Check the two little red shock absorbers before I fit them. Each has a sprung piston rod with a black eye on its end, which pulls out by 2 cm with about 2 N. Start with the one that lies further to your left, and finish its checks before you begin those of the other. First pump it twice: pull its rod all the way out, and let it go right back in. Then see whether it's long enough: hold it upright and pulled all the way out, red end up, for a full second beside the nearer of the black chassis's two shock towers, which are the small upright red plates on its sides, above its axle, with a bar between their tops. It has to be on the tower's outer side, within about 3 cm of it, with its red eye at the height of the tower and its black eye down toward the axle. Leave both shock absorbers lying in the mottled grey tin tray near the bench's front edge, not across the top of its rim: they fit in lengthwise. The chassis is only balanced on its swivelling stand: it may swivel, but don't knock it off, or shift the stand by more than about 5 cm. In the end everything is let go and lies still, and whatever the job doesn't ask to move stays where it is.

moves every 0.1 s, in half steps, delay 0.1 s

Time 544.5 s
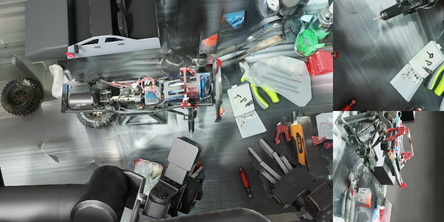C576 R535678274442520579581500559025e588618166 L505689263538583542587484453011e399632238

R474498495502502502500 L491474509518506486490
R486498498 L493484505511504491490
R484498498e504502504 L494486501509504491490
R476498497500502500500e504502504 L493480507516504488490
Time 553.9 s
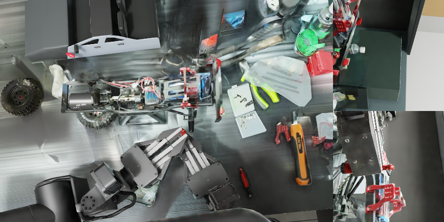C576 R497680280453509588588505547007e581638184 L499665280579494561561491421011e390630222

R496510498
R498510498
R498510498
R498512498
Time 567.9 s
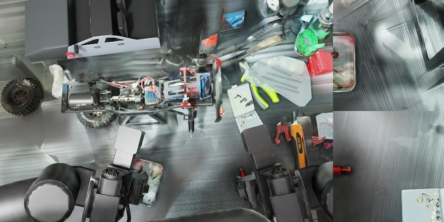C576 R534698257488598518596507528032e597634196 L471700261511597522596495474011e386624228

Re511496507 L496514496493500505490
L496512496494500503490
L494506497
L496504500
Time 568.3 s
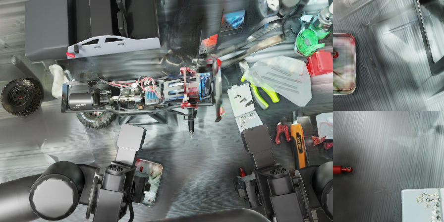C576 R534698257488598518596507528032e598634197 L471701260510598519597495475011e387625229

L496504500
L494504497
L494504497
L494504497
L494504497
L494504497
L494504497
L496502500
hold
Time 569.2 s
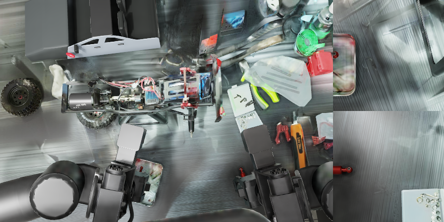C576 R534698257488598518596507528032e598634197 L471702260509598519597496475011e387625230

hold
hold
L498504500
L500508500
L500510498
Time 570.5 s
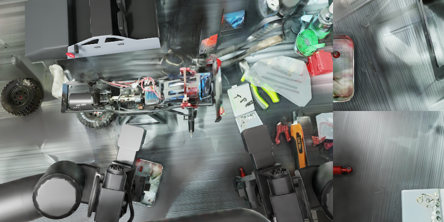C576 R534698257488598518596507528032e598634197 L470705261509598519597496475019e388625229

hold
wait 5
R500502502
R498506504498500498500
R500510504496500496500
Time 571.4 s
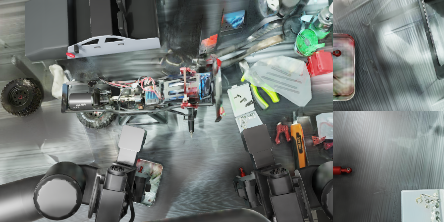C576 R534699258489598517596506528032e597635198 L471705260509598519597496475019e388626229

R498508504
R498508504498500496500
R500508502496498496500
R498508504496498496500e502506520
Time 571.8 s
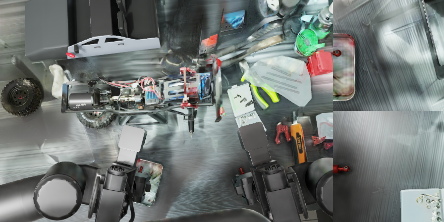C576 R534700258490598515596505529032e596636200 L471705260509598519597496475019e388626229

R499508506
R500510504498500496500
R502510502496500496500
R498510502496500496500
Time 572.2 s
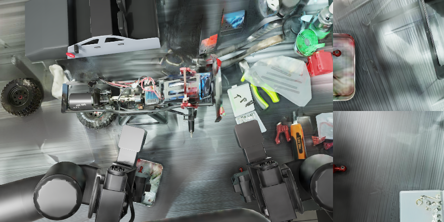C576 R534702259493599514596502529032e596637203 L471705260509598519597496475019e388626229

R500506502
R498506502498498498500e506500517
R500508502e508500521
R502510502498500496500
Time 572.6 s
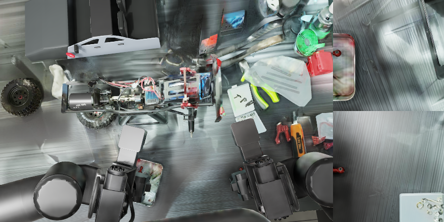C576 R533703259495599513596501529032e595638205 L471705260509598519597496475019e388626229

R500508500
R498508500
R500508502e507498511
R500510502e509496513
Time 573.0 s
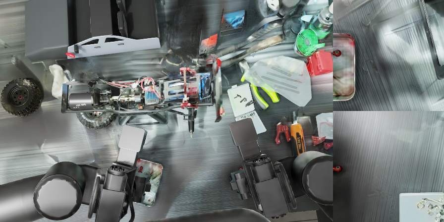C576 R533705260496599512596500529032e596638207 L471705260509598519597496475019e388626229

R502508500
R502506498
R502506500
R502508500
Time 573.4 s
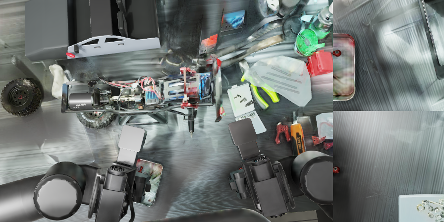C576 R533706260496599512596500529032e597638208 L471705260509598519597496475019e388626229

R502506500
R500504500
R500506500e507496511
R500506500e509496511
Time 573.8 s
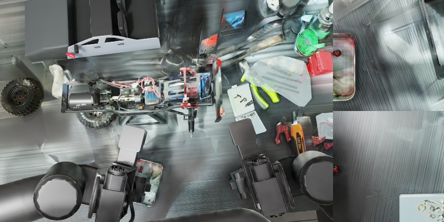C576 R533707260496599512596501529032e597638208 L471705260509598519597496475019e388626229

R504506500
R502506500
R500500500
hold
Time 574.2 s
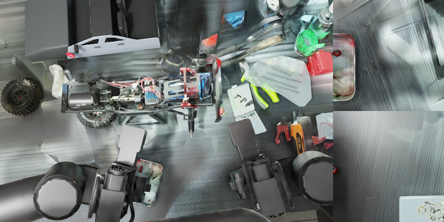C576 R533707260496599512596500529033e598637209 L471705260509598519597496475019e388626229

hold
hold
R500500500
R498498500
R498498500500500502467
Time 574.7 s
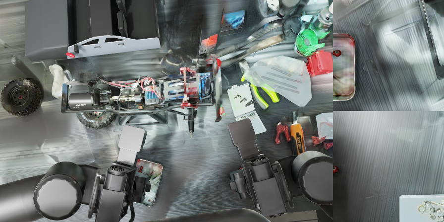C576 R533707260496599512596500529033e598637209 L471705260509598519597496475019e388626229

R498498500500500502467
R502500500500500500480
R504500500500500498490
R504500500500500498490
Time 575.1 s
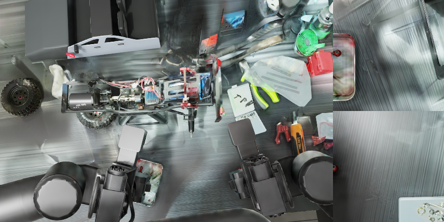C576 R533706260496599512596501529011e598638209 L471705260509598519597496475019e388626229

R502500500500500500490
hold
hold
hold
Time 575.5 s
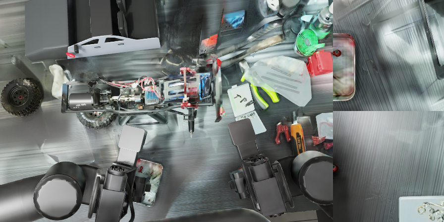C576 R533706260495599513596501529011e599636208 L471705260509598519597496475019e387625229

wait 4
R500492502506500503490 L500490500502502498500
R498482504509498505490 L500478502504502496500
R496464504519498508490 L504460504511506491500
R491450509531498512490 L507446509520508486500
R483446504532496516490 L509444509524510485500
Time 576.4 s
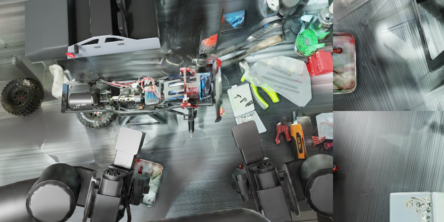C576 R532700262490596527595502530011e603632204 L472698261515595527595493471019e385622227

R479448504532496516490 L511450505524512483500
R477450505532496516490 L513460506526512481505
R470454501530496516490 L514466504524512481505
R474466497525496513490 L510476497518510486500
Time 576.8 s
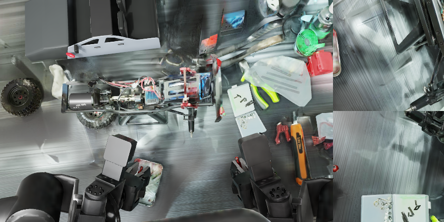C576 R528689266479584550594504533011e609624197 L475689263531585542591487460023e379617221

R476476495517496510490 L508484499515506490500
R480482500515498508490 L508488501513506489500
R482482502515498508490 L506490499509506491500
R482484500513498508490 L506490501511506491500
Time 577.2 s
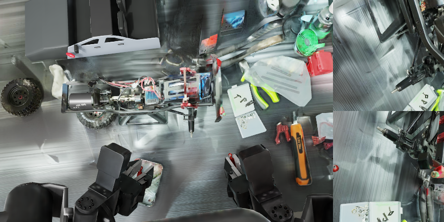C576 R523683267472574562593505536011e611620194 L477686265540577550587485454024e377614217

R480486502515498508490 L510488503513506489500
R477484503517498510490 L508490501513506491500
R482488500513498508490 L504494500511506493500
R482490502513498508490 L506496501511506491500
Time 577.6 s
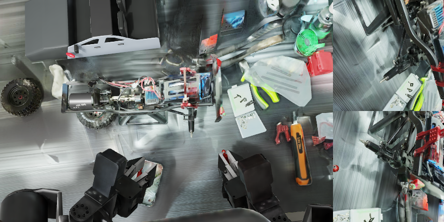C576 R520680269468565569592506538011e611619193 L479683265547569555584483449024e376613215

R479486506517498508490 L506494505513506491500
R477486505517498508490 L506494503513506491500
R479488504513500508490 L506496503511504493500e500502482
R479488508515500508490 L506498503509504493500e502506484
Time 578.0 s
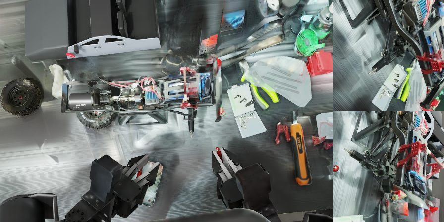C576 R515676271463552577592506540011e609621192 L481681266554560559581483443024e376613213

R477486509517498510490 L509494507513506489500
R477488509517498510490 L511494509515506490500
R481490508515500508490e482514486 L507498505511504493500
R479490508515500508490e478516485 L510496503511506491500
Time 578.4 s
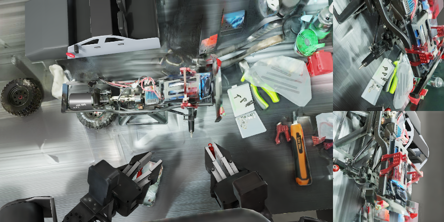C576 R511673273459540582591506542011e606623191 L483680268560549562577484438024e377615211

R479488510517498508490 L513494506513508489500
R477488511519498508490 L513498508513506489500
R481490510515500508490 L509498505511504491500
R481492510515498508490 L509500505511506493500
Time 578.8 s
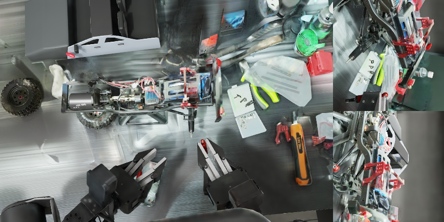C576 R508671274457529586590506543011e603626190 L485678269566540564574484434024e378617211

R478488514519498508490 L513498508513508491500
R478490514519498508490 L515496510513506489500
R481492510513498508490 L511498507511504491500
R485494510513500508490 L511500507511506493500
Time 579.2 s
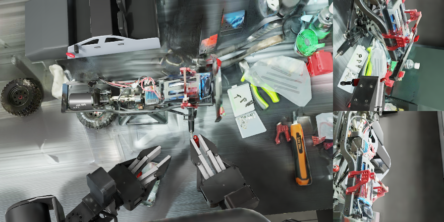C576 R504668277454515588589505546011e599630191 L488677271571529564570485430024e380620212

R484492512515500508490 L513500510511506493500
R485494510513498506490 L513498512511504493500
R485494510511498505490 L511498511511504493500
R487494509511500505490 L511498509511504493500
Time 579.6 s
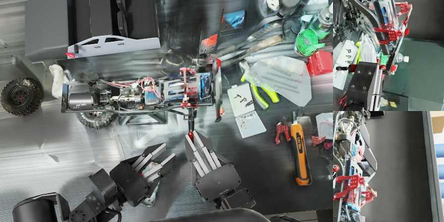C576 R501667279453505588588505547011e596633192 L491677272575521563566487426024e383623213

R491496505506500505490 L505500507506502497500
R496498504502500502490 L505500507504502498500
R496498504504500502490 L507498509504502496500
R496498504 L509498511504502496500
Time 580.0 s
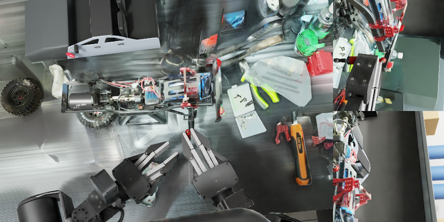C576 R500666280453500588588504547011e594635193 L493677273576516562564489424024e385626213

R496498504 L507498509506502497500
R494498501504500502490 L507498509506502497500
R494496503 L507500509504502496500
R496500504 L507498509504502496500
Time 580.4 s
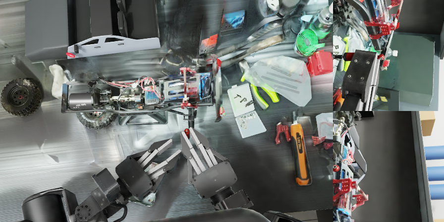C576 R500666280453498588588504547011e593636193 L494677274578512562563489423024e386628214

R496498504502500502490 L505498509506502497500
R496498502 L503498506
L505500509504502498500
L507498509
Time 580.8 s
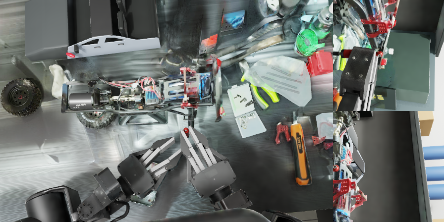C576 R500666281453497588588504547011e592637194 L495677275579509561562490422024e388630215

L507498509504500498500e509510495
L507498509504500498500e509510493
L503500506
L500498504
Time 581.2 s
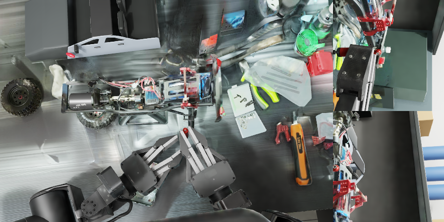C576 R499666280453497588588505547011e592637194 L497677277579507561561492421024e390631214

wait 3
L503500506
L507502509
L513502512
L515502514
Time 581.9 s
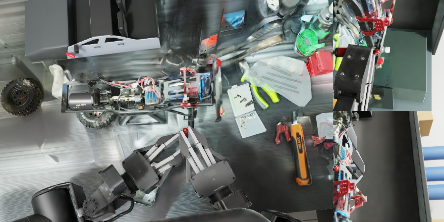C576 R499666280453497588588505547011e592637194 L499677278579507561561492421024e391632215

L512502516
L511502513
L505502509500500500477
L502500504500500498477
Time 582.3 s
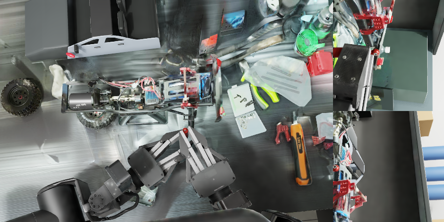C576 R499666280453497588588505547011e592637194 L500677279579507561561492421014e392633216

L500500504500500500487
L502500500500502500494
L502498500500500500494
L502498500500500500494
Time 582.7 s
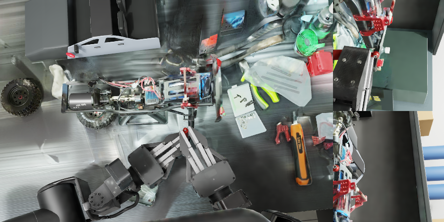C576 R499666281453497588588505547011e592637194 L500677280579506561561492421007e393634216

L502510498
L502520496
L500528496
L500530496
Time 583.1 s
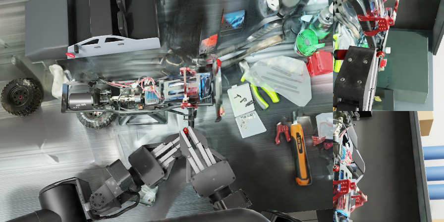C576 R499666281453497588588505547011e592637194 L500680280579506561561492421007e394635216

L502526496
L502520496
L502512498
L500508498
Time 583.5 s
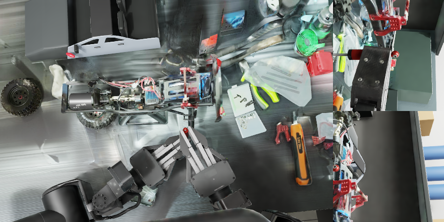C576 R499666281453497588588505547011e592637194 L500683279579505561561492421007e396636216

L500508498500500502514
R498496500 L500508498500500502512
L500506498498500502510
R502504500
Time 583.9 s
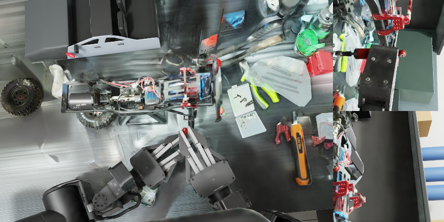C576 R499665280453496588588505547011e592637194 L500684279579506561561492421017e396637216

R502504500
R502504500
R502504500
R502504500 L500488502
R502504500 L500474504
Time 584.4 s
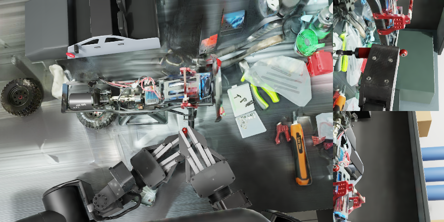C576 R499665280453497588588505548011e592637194 L500683279579507561561492421018e395636216

R502504500 L500466504
L500466504
L500478504502500498482e493496491
L500492504502500498482e499502490
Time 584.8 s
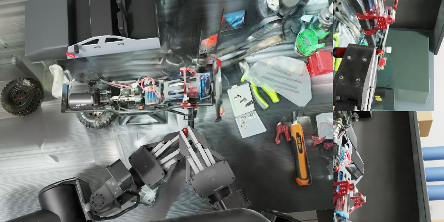C576 R499665280453497588588505547011e592637194 L500677280579506561561492421010e393634216

L500500500500500500491
L502498500500500500494
L502498500500500500494
L500498500500500500494
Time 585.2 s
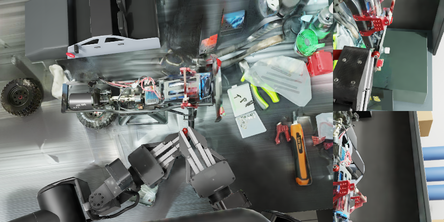C576 R499665280453497588588505547011e592637194 L500677280579507561561492421007e393634215

L500504498
L500508498
L500512498
L500514498
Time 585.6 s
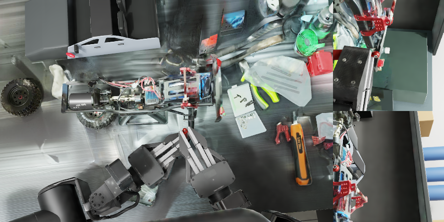C576 R499666280453497588588505547011e592637194 L500678280579506561561492421007e393635215

L500514498
L500512498
L500514498
L500514498
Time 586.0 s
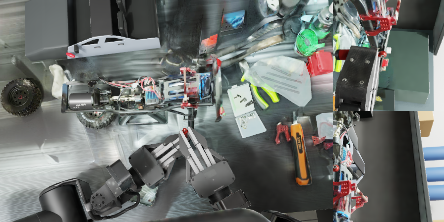C576 R499666280453497588588505547011e592637194 L500680280579506561561492421007e394635215

L500514498
L500514496
L500512496
L500512498
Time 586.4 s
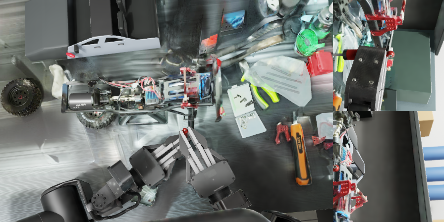C576 R499666280453497588588505547011e592637194 L500682280579506561561492421007e395636215

L500514496
L500514496
L500510498
L500508498
